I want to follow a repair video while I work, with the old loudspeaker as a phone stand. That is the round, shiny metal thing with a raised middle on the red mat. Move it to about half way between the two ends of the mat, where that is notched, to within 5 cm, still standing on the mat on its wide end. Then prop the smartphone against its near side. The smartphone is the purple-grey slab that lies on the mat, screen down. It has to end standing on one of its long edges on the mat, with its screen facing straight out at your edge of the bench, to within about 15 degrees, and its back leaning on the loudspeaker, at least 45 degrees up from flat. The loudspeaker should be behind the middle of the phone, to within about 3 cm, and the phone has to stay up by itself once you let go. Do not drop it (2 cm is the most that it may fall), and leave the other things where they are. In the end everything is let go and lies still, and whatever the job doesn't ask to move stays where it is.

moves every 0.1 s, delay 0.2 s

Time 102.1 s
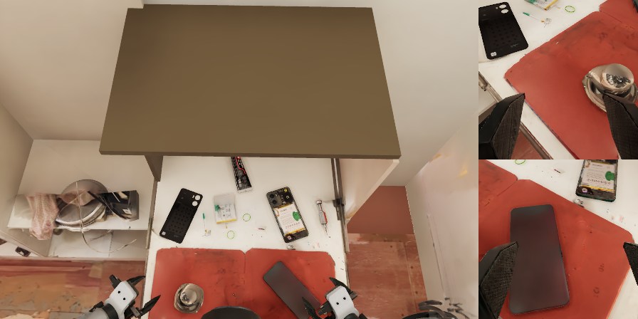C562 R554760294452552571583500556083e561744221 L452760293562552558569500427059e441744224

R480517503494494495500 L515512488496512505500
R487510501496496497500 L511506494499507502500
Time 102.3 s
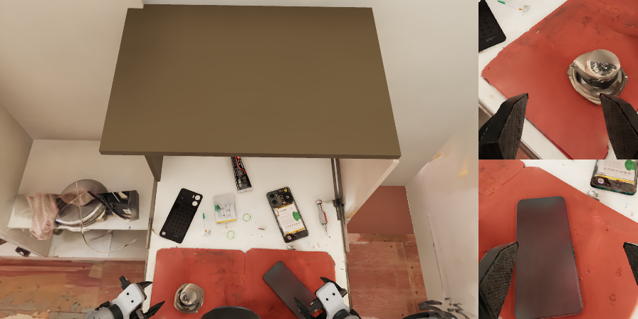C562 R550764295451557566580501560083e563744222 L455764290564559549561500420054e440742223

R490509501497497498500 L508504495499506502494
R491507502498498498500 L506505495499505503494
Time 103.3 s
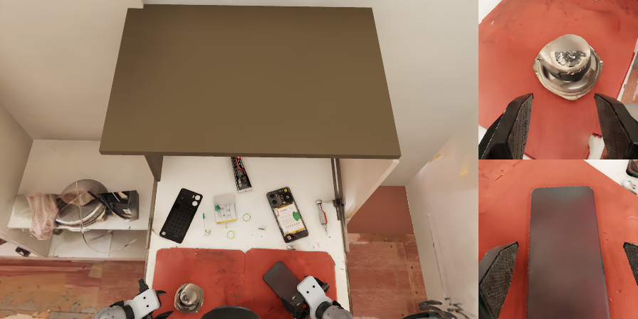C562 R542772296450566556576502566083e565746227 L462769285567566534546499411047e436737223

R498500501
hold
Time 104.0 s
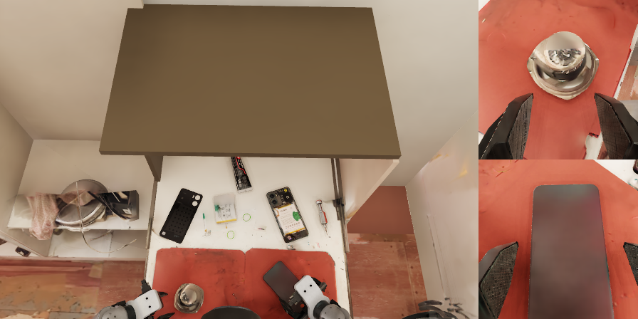C562 R541773296450567555575502566083e565746228 L463770284567567532544499410047e436737223

hold
R499502501 L501507500
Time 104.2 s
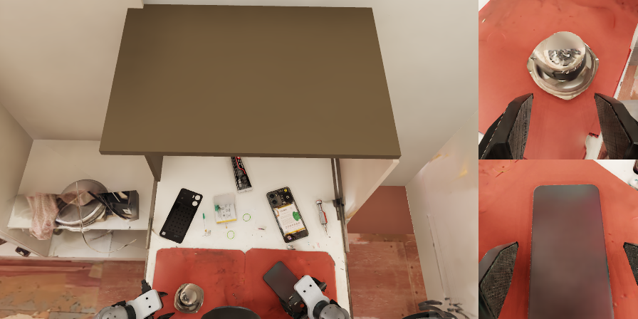C562 R541773296450567555575501566083e565746228 L462770284567567532544499410047e436737223

R499505501 L503516500
R499507501500499501500 L507521501
R500508500 L510520502
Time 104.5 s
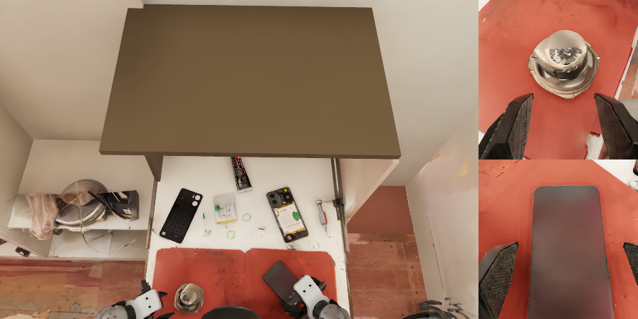C562 R541773296450567555575501567083e565746228 L462771284567567533544500410047e436737223

R500508500 L513513503
R499507499499499500500 L516508504
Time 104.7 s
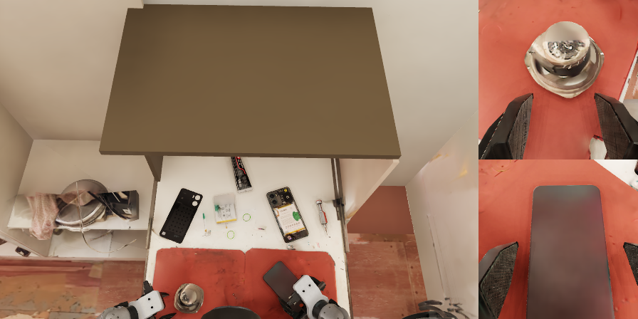C562 R540774296450567555574501567083e565746228 L463774284566567533545500410047e437738223

R500507499 L519504505
R500506499 L522502506499502499500
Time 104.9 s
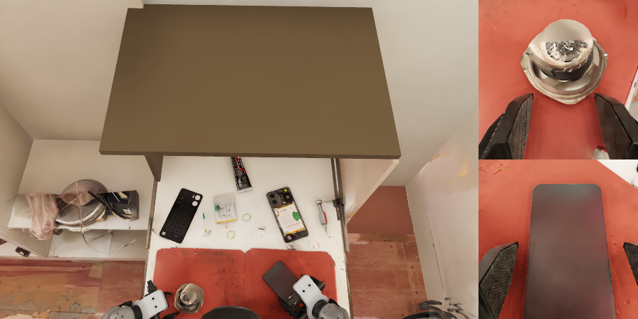C562 R540775296449566555574501568083e564746228 L465776285566567533544500410047e437740224

R501506500 L528501507499504499500
R500506500 L536501508499505498500
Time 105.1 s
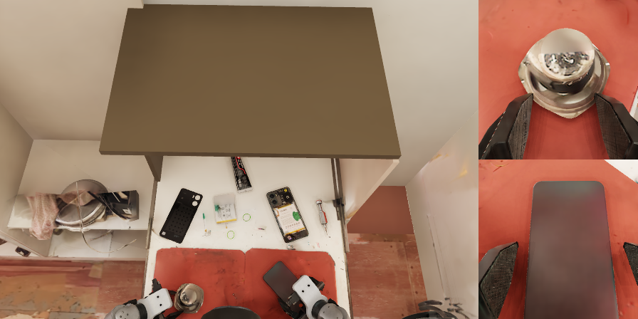C562 R540776296449567554573501568083e564746228 L468776287566567533544500410047e437741226

R500506499 L542502508499506498500
R500505499 L545503508498506498500
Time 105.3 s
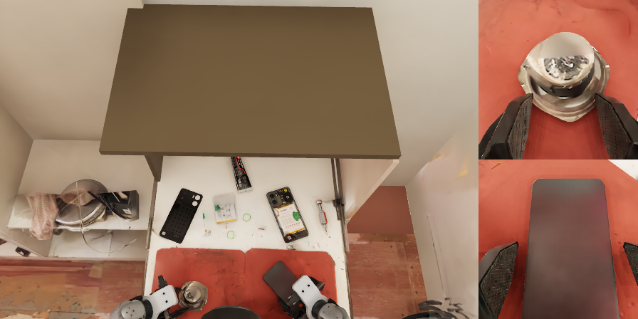C562 R540776296449567554573501568083e564746228 L472776289567567532542501409047e437742228

R500504499 L535504504497505499500
R500500500500500500500 L500500500500500500500
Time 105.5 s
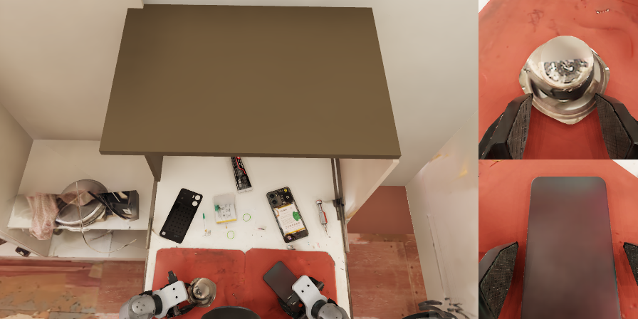C562 R540777297449567554573501568083e564746228 L476776291567567531541502409047e438744232

R500500500 L500500500500500500500
L488500495
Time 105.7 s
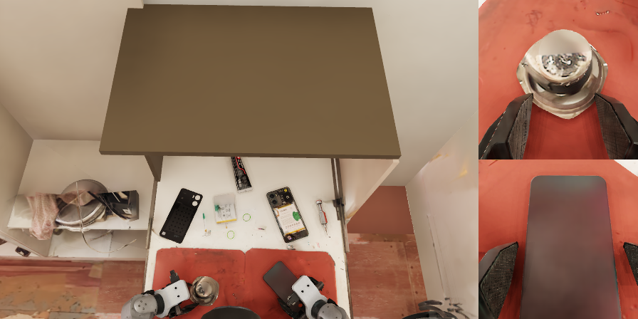C562 R540777297449567554573501568083e564746228 L479776292568567530540501408047e438744232

L504495506
L503499501
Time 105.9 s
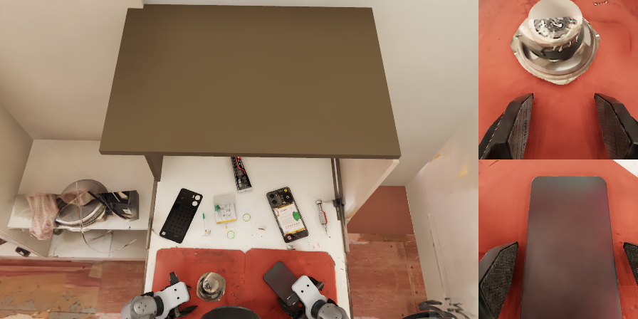C562 R540777297449567554573501568083e564746228 L477777290566569530541500409047e437744232

L503499500
L503499500
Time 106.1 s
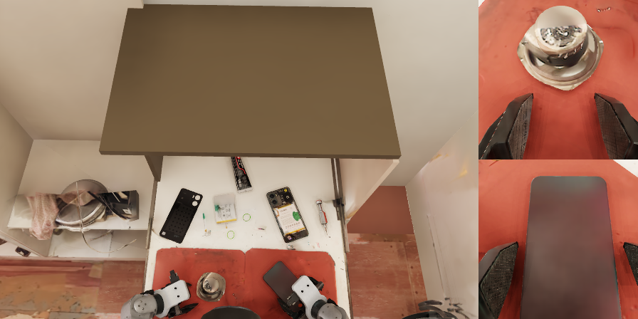C562 R540777297449567554573501568083e564746228 L477776291566568530541501409047e437744232

L505499502502501493500
R500501500 L506499503504501489500
R501502499 L507499504505501486500
R500502499 L504499502503501490500
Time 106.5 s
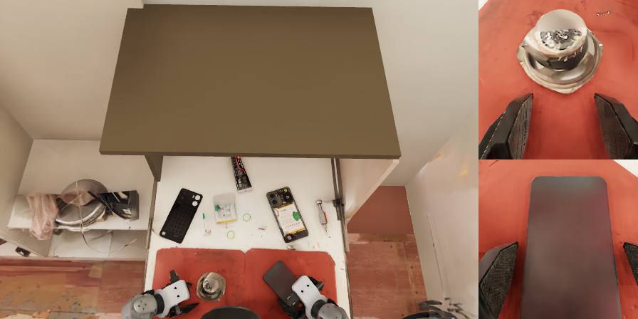C562 R540777297449567554573501568083e564746228 L478776292569565531541501409047e438745232

R500502499 L504499502503502490500
R500502499 L505499502504502489500
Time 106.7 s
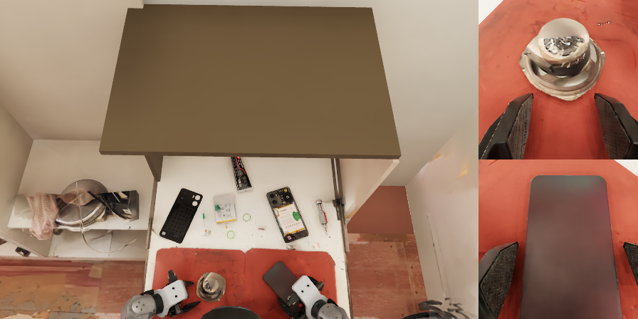C562 R540778297449567554573501568083e564746228 L478776292574559533541500409047e440746231

R500502499 L507499504505502486500
R500502499 L505499502504501490500
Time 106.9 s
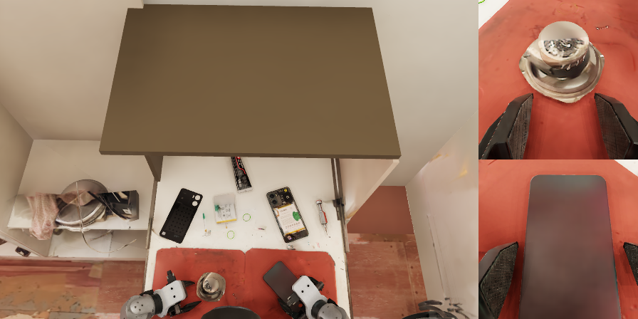C562 R540778297449567554573500568083e564746228 L479776293577554533540499408047e440746231

R500502499 L505498502503502492500
R500502499 L507498501502502493500
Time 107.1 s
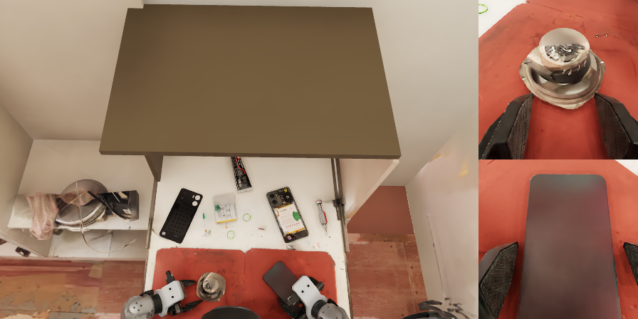C562 R540778297449567554573500568083e564746228 L480777293581548534540499408047e442748232

R500502499 L508499502502502492500
L508499500502502494500
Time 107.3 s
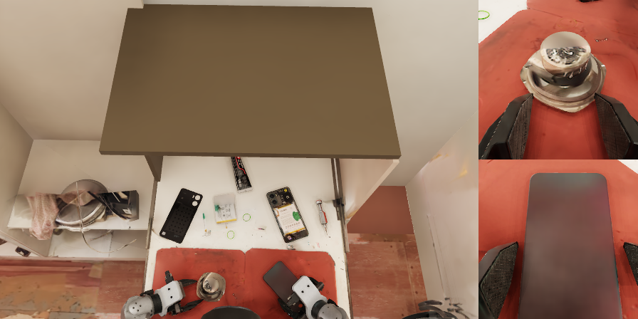C562 R540778296449567554573501568083e564746228 L480776294583544535539499408047e443748232

R500501500 L507499499501502496500
R500502500 L508498499
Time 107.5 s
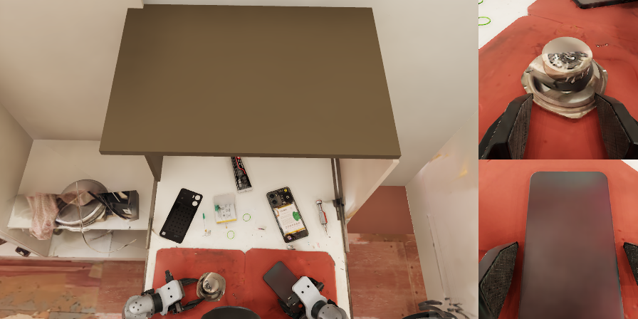C562 R540778296449567554573501568083e564746227 L481776294585540535539499408047e443749233

L510498500
L510499500
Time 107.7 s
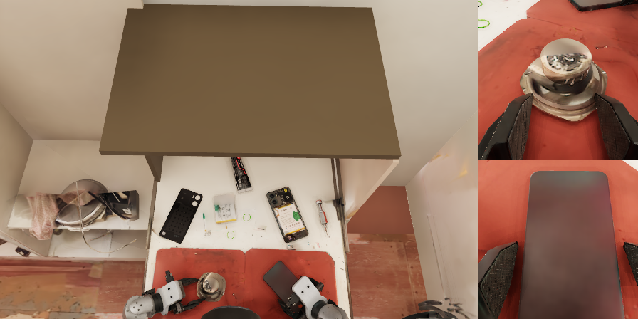C562 R540779296449567554573501568083e564746227 L482776295585539535538499408047e444750233

R500501500 L510499499
R500501500 L510500499500503500500
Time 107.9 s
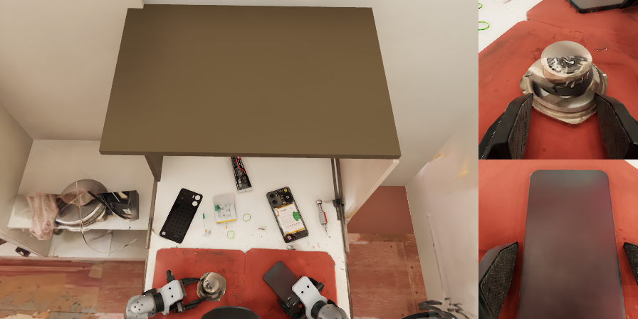C562 R540779296449567554573501568083e564746227 L482776295585538535538499408047e444750233

R500502500 L511500499
L510500499
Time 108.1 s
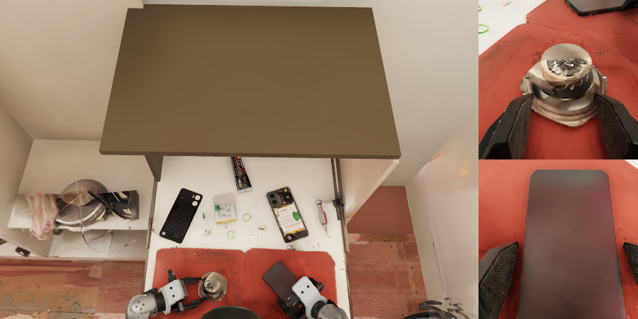C562 R540779296449567554573501568083e564746227 L483776295586538535538499408047e444750233

R501502499 L510501498
L510501498
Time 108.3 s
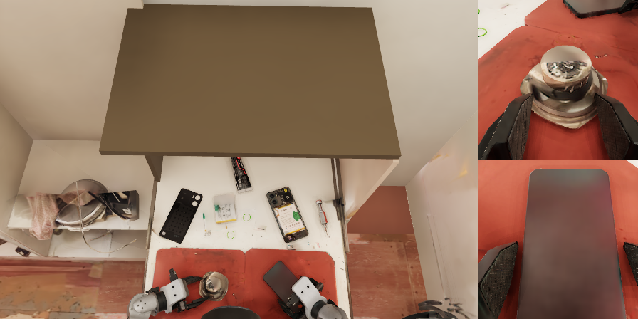C562 R540779296449567554573501568083e564746227 L484775295586538534537500407047e444750234

L511501498499503499500
R500501500 L510501498499503499500
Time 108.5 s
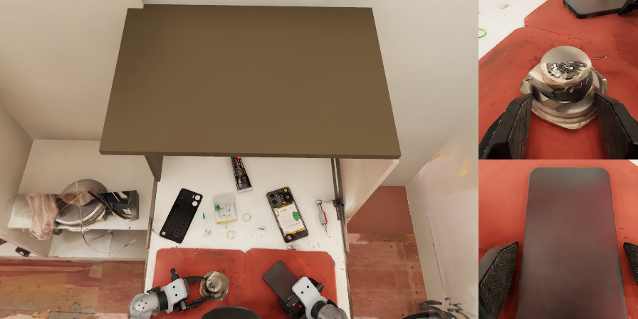C562 R540779296449567554573501568083e564746227 L485775296586538534537500407047e445750234

R500502500499501500500 L510501498
R500502500 L510501498
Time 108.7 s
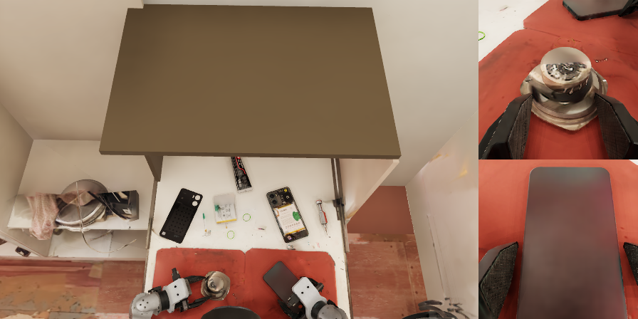C562 R540779296449567554573500568083e564746227 L486775296586538534537500407047e445751234

R501502500 L512501498
R501502500 L511501498
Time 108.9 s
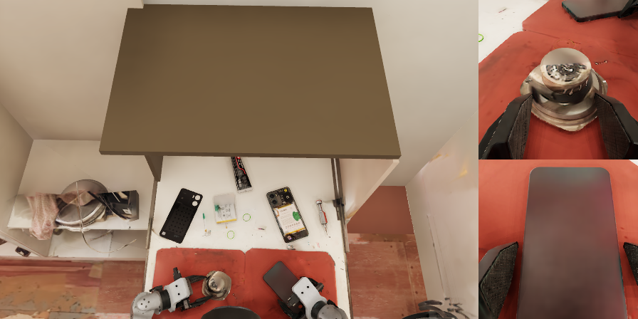C562 R540779296449567554573500568083e564746227 L487775296586538534537500407047e445751235

R500502500 L511501498499503500500
R501502500 L511502498499503500500
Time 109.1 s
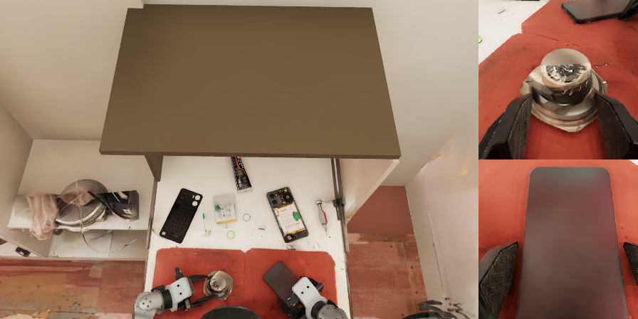C562 R540780296449567554573500568083e564746227 L488775296586538534537500407047e445751235

R501502500 L511502497499503500500
R500502500 L510502497498503499500
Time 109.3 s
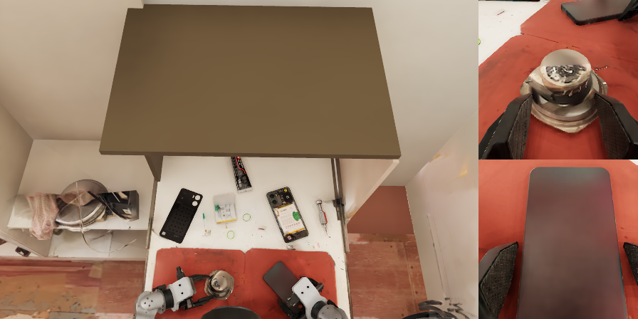C562 R540780296449567554573500568083e564746227 L489775297586538533536500407047e446751235

R500502500 L510502497498503499500
R500502500 L511502497498503499500
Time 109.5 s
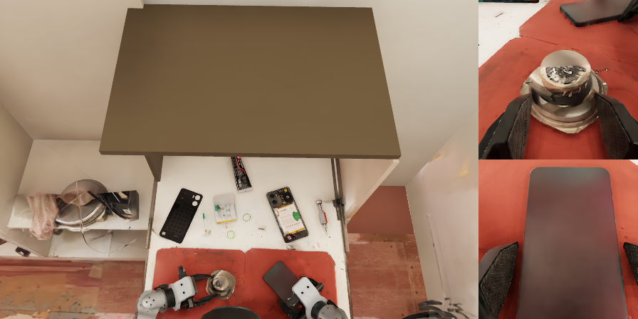C562 R540780296449567554573500568083e564746227 L490775297587538533535500406047e446752236

R501502500 L511502497
R501502500 L511502497
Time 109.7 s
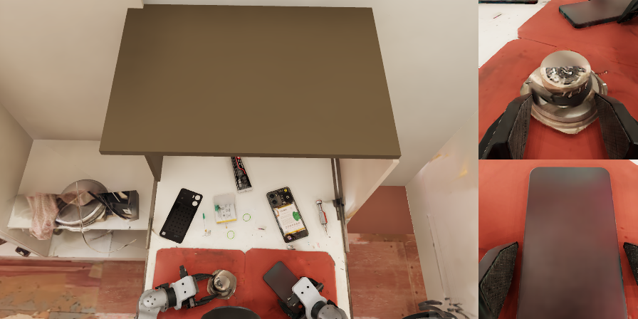C562 R540780296449567554573500568083e564746227 L491775297587537532535500406047e446752236

R501502500 L511502497
R500502500 L511502497
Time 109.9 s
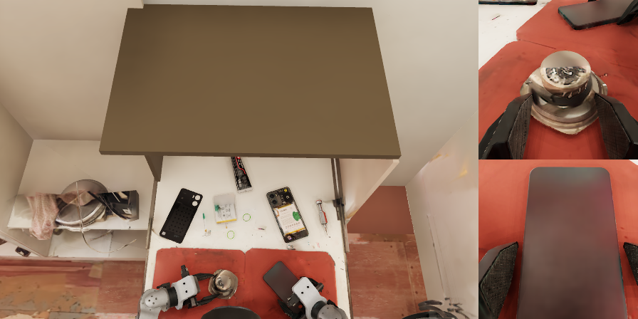C562 R540780296449567554573500568083e563746227 L492775297587537532534500406047e446752237

R500502500 L512502497499503500500
R501502500 L511502497499503500500
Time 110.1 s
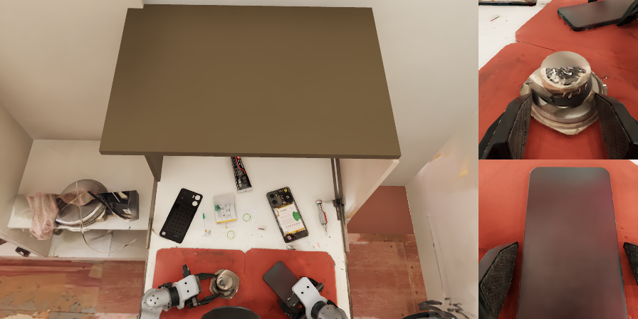C562 R540780296449567554573500568083e563746227 L493775297587537532534500406047e447752237

R501502500 L511502496498503500500
R501502500 L511502496498503500500
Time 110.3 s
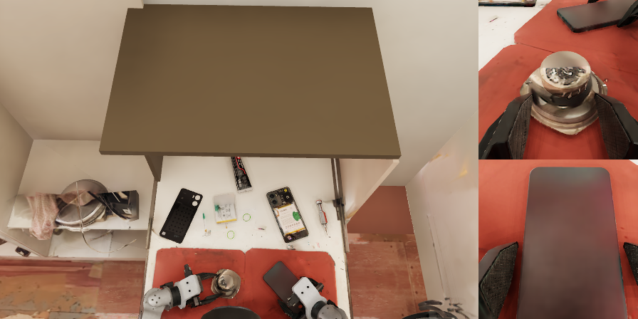C562 R540780296449567554573500568083e563746227 L494774298587537531534500406047e447752237

R500502500 L512501496498503500500
R500502500 L511501496499503500500
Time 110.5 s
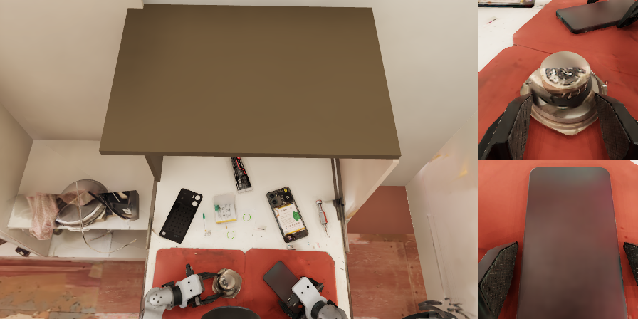C562 R540780296449567554573500568083e563746227 L494774298587538531533500406047e447753238

R501502500 L511501496
R500502500 L512501497499503499500
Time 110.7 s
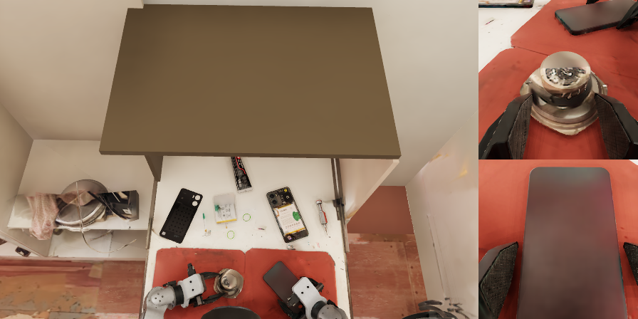C562 R540780296449567554573500568083e563746227 L495774298587538531533500406047e447753238

R500502500 L512501497498503499500
R500502500 L511502496498503499500
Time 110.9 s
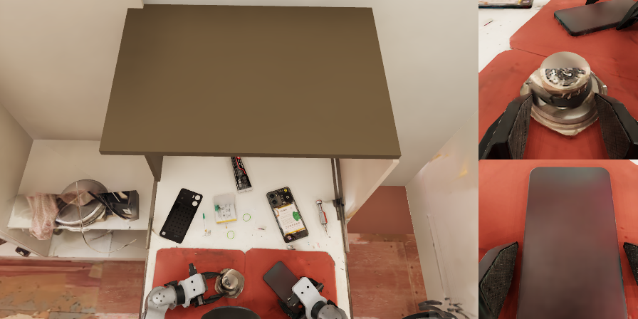C562 R540780296449567554573500568083e563746227 L496774298587538530533500406047e448753239

R501502500 L510502496498503500500
R500502500 L512502496499503500500
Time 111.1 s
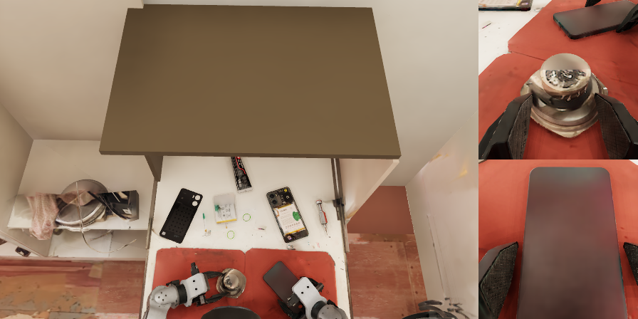C562 R540780296449567554573500568083e563746227 L497774298588538530532500405047e448753239

R500502500 L512502496499503500500
R501502500 L511502496498503500500
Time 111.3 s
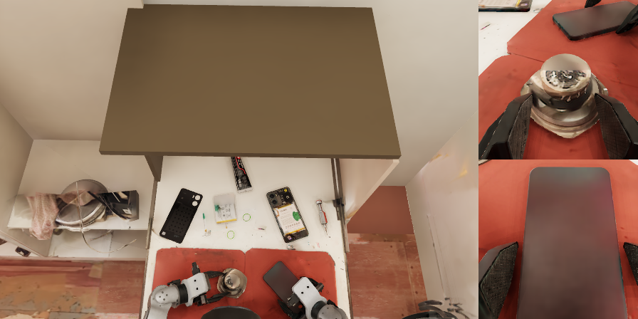C562 R540780296449567554573500568083e563746227 L498774299588538529532500405047e448754240

R501502500 L511502496498503500500
R500502500 L512502496498503500500
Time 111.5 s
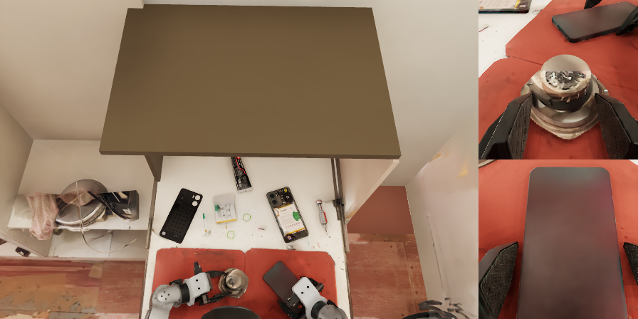C562 R540780296449567554573500568083e563746227 L499774299588538529531500405047e449754240

R501502500 L512502496498503499500
R501502500 L511502496498503499500
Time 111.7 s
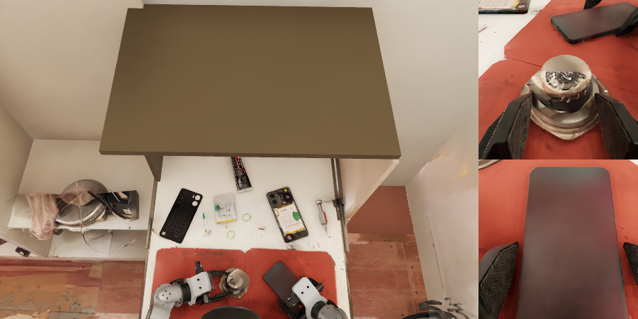C562 R540780296449567554573500568083e563746227 L500774299588538529531500405047e449754241

R500502500 L509502495498503500500
R500502500 L507502495
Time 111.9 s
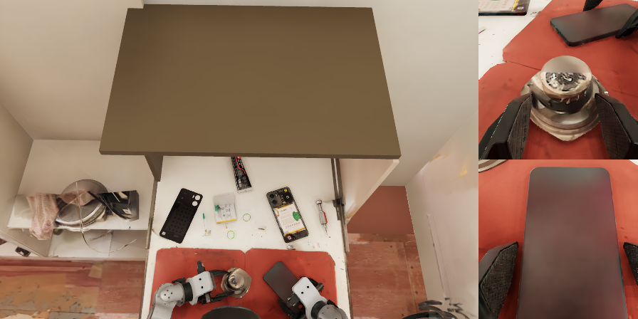C562 R540780296449567554573500568083e563746227 L501774299588538528531500405047e450754241

R500502500 L506502495
R501502500 L506502495
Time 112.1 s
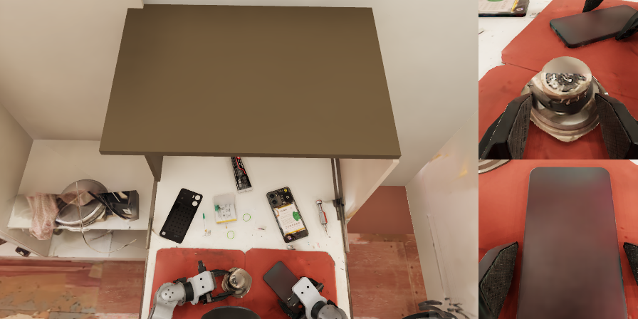C562 R540780296449567554573500568083e563746227 L502774299588538528530500405047e450754241

R501502500 L506502495
R501502500 L506502495
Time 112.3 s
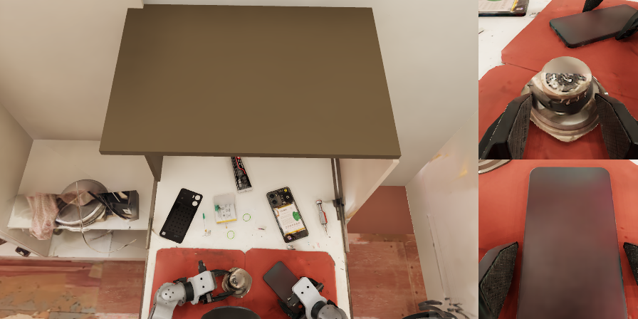C562 R540780296449567554573500568083e563746227 L502774299588538528530500405047e450754241

R500502500 L506502495
R500502500 L506502495
R501501500 L500495493502504501500
R501500500 L494488491505506501500
R500500500499501500473 L490480491509510503500
R500500500499501500473 L489474496513510502500
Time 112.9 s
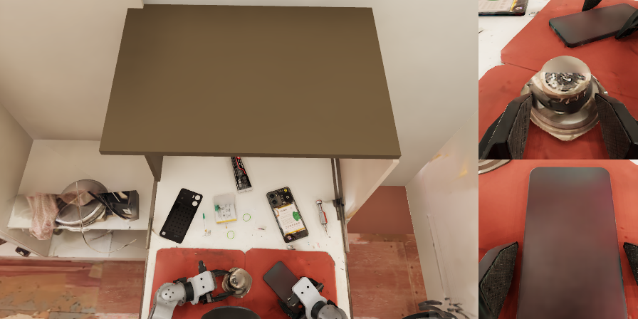C562 R540780296449567554573501568083e563746227 L501774298588539527529501404047e449754241

R500500500499500500483 L492474499515512503500
R500501500499500500484 L496476501517512503500
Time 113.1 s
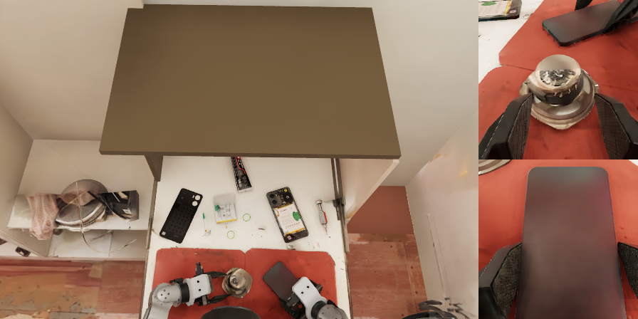C562 R540779296449567554573501568073e563746227 L499771297589540524523506403047e447753241

R500500500500500500483 L498479503517513504500
R501500500 L499481503517513504500
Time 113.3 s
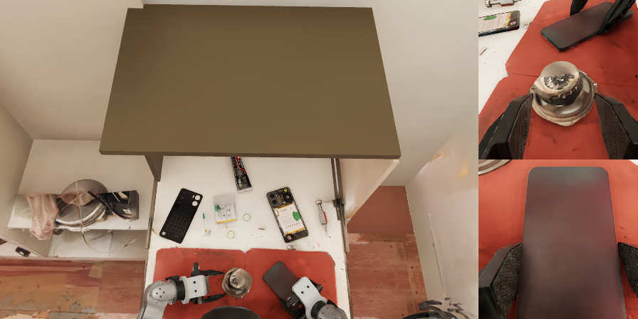C562 R540779296449567554573501568073e563746227 L497767297589540522517515403047e445752242

R498488500499499502490 L499482504517513505500
R496476501498498503490 L499484504516512505500
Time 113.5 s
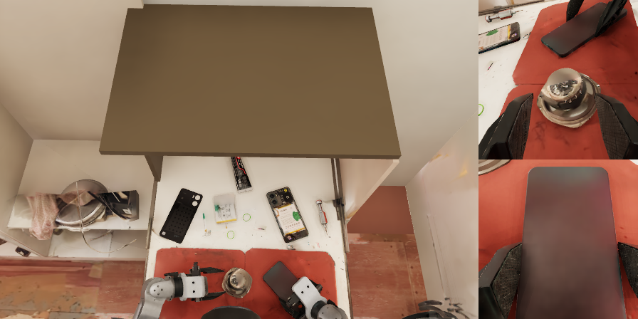C562 R540779296449567554573501568073e564746227 L497763297590540519509525404047e443751244

R490465504497495507490 L498484505517512505500
R482458506497492511490 L498485505517512505500
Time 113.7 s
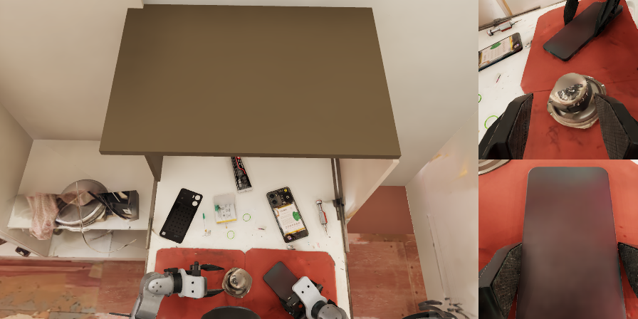C562 R541778296449568553574502568073e564746228 L497760298590541516501535406047e442750247

R487472503497494509490 L498491503511508504500
R483479502495493511490 L498491503511508504500e492491511
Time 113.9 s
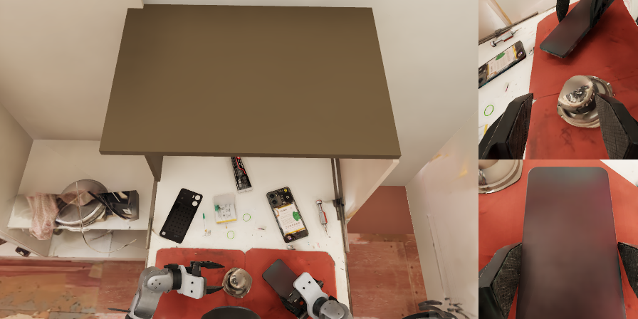C562 R539772297445567550571506570073e566746232 L496757299590542514493544410047e441749250

R478482504494490514490 L498489504513509504500e490489514
R472481509493487517490 L499484505516512504495
